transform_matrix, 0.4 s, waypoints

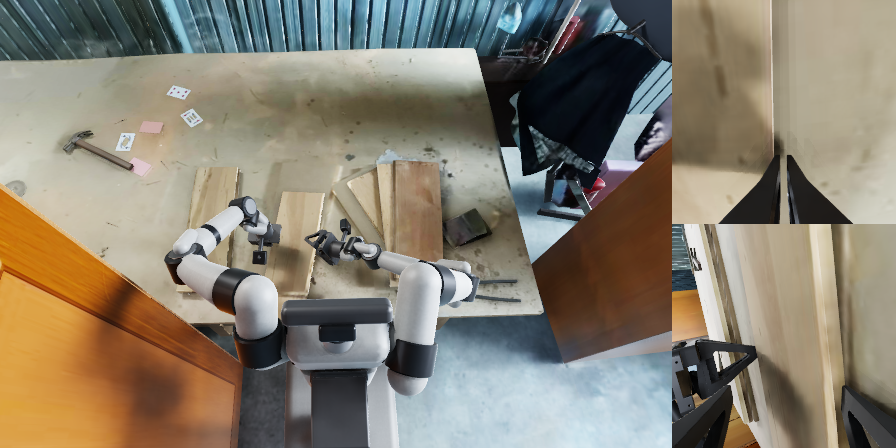R 394 73 40, 41 78 -48, -22 -43 -88, 70. L 414 224 19, 2 -2 -100, 12 99 -1, 4. Camera -184 -4 1292, 46 0 -89, -3 -100 -2
right matrix: 0.887 -0.218 0.406 0.394 -0.461 -0.426 0.778 0.073 0.003 -0.878 -0.479 0.040; gripper: 0.070
left matrix: -0.993 0.120 0.021 0.414 0.120 0.993 -0.016 0.224 -0.023 -0.014 -1.000 0.019; gripper: 0.004

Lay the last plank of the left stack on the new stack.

right matrix: 0.902 -0.213 0.376 0.369 -0.432 -0.426 0.795 0.075 -0.009 -0.880 -0.476 0.040; gripper: 0.071
left matrix: -0.995 0.099 0.010 0.383 0.099 0.995 -0.031 0.218 -0.013 -0.030 -0.999 0.017; gripper: 0.005
